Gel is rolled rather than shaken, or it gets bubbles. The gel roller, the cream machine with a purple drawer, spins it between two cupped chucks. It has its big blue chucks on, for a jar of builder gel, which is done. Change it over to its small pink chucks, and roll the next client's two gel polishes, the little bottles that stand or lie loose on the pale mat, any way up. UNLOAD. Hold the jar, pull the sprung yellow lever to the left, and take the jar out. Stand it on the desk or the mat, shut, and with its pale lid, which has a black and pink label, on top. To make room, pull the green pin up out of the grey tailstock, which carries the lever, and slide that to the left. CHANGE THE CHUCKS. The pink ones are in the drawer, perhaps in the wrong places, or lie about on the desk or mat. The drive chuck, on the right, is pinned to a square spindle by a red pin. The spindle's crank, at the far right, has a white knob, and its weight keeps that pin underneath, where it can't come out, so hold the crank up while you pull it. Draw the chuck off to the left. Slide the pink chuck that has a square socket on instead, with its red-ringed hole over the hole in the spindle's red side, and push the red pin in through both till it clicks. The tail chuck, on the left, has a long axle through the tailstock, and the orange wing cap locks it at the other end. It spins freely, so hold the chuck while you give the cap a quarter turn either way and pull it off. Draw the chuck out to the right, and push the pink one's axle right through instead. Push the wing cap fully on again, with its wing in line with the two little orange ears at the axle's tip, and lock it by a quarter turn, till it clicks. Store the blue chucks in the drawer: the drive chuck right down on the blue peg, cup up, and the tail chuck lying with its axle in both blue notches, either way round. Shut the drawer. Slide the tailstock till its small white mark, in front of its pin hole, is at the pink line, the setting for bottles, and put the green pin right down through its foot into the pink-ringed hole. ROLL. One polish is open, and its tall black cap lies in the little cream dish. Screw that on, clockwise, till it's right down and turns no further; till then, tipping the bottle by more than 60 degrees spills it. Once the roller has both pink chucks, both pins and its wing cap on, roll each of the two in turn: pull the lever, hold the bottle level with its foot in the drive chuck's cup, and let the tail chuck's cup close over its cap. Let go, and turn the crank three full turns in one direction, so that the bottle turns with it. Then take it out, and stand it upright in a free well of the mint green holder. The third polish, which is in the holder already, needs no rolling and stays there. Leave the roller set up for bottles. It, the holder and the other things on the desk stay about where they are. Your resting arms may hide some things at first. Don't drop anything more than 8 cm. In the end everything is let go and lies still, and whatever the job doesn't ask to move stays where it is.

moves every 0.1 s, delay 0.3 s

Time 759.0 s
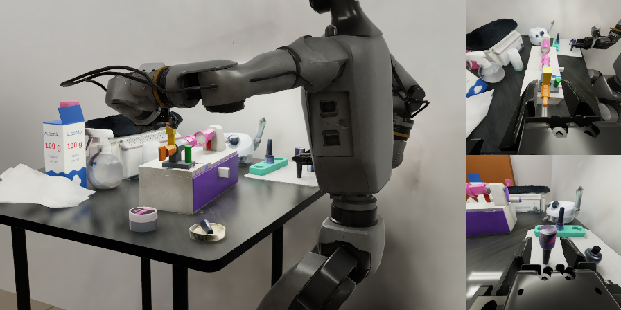C511 R540572586412511546547501588047e598532569 L470541515528543586595498470035e497515453

R499499500500499500460
R499499500500499500460
R499500500500500500469
R499500500500500500477
R499499500500500500477
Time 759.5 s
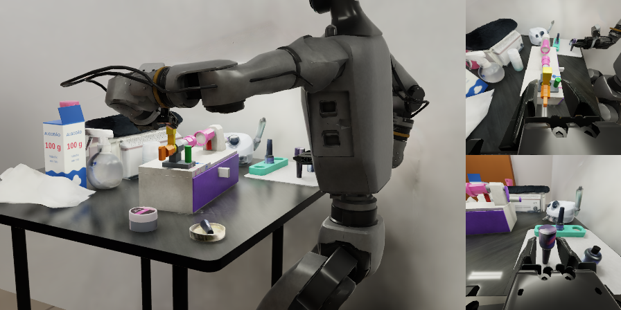C511 R540572586412511546546500589024e598531569 L470541515528543586595498470035e497515453

R499499500500500500477
hold
hold
hold
hold
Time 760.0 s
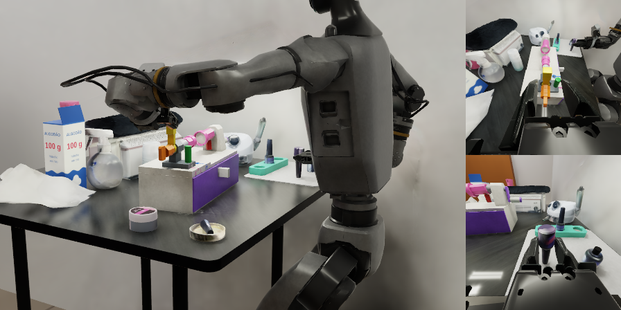C511 R540572586412511545546501589024e598530570 L470541515528543586595498470035e497515453

R500491500
R500482500
R492472496495499502490
R483467492489498504490
R467471486476497505490
R457479479465497506490
R451484474459497505490
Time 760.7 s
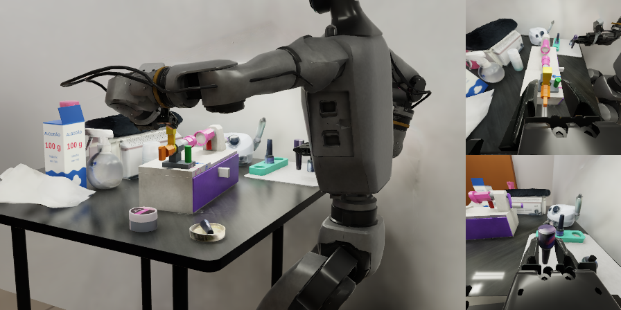C511 R537563586410512543544504590024e598525574 L470541515528543586595498470035e497515453

R452487472457497503490
R452488469457498501490e485505508
R453488467457498500490e483514505
R451486465458500499490
R450483464460501500490
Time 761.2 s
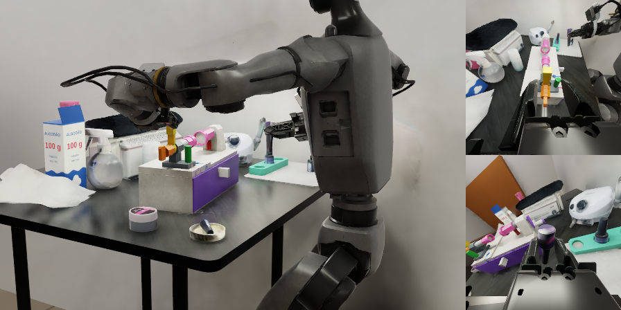C511 R517555576408527529540555574024e590522581 L470541515528543586595498470035e497515453

R455488461460506497490
R460491461462510494490
R465494461466516494490
R470499465470522493490e437544442
R480501475480523494490e455531440
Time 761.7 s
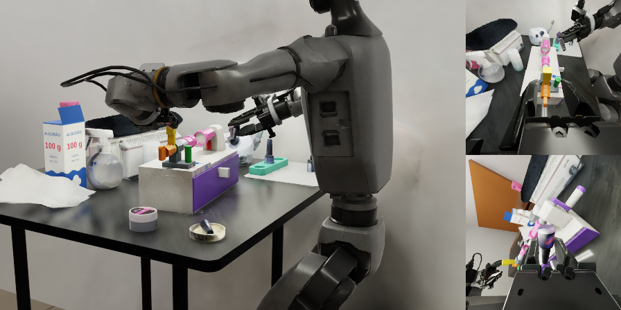C511 R496550558411544511546586523024e574535577 L470541515528543586595498470035e497515453

R488501486488521496490
R494498500497513499490
R496495502500506502490
R497494503502502502490
R497493500501501503490
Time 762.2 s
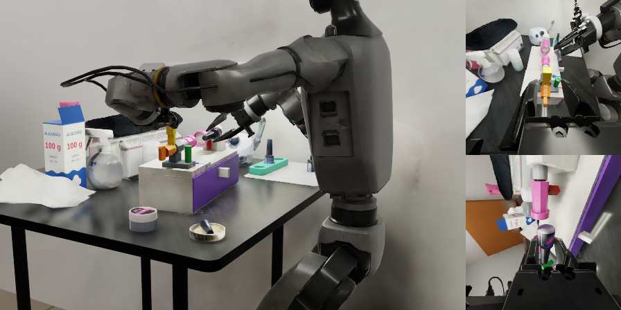C511 R488552545421558517556581481024e555549558 L470541515528543586595498470035e497515453

R497492499500500503490
R497492499500500503490
R497494499
R498496500
R499497500
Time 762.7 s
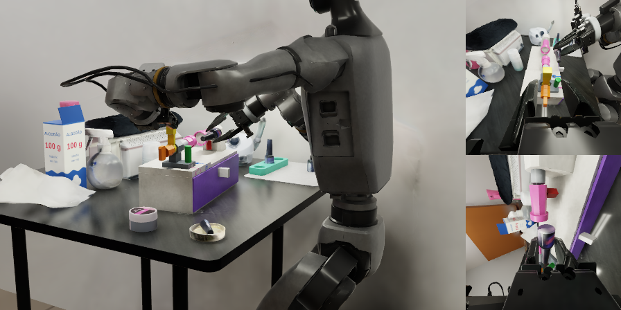C511 R487551546421558520555582482024e554549557 L470541515528543586595498470035e497515453

hold
hold
hold
hold
hold
